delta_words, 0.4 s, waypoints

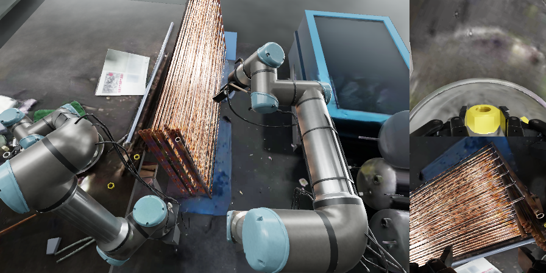R 82 677 615, -40 87 30, -60 1 -80, 87. L -705 984 480, 0 100 0, -33 0 95, 45. Camera 1037, 2 86 52, 100 -2 0

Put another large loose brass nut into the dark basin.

R right 0 L left 3 down 25 away 5 tipaway 0 open 13
